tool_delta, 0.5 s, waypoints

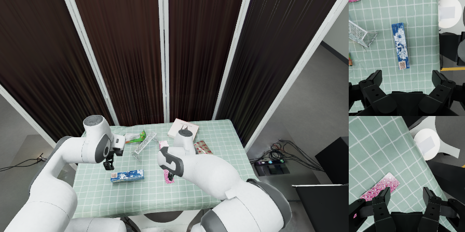R 8 978 398, -16 96 -22, -46 -27 -85, 56. L -302 835 414, -1 100 0, -1 0 -100, 85. Camera 1136, 1 76 65, 100 -1 0

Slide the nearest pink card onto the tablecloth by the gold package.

R461504572489497520501
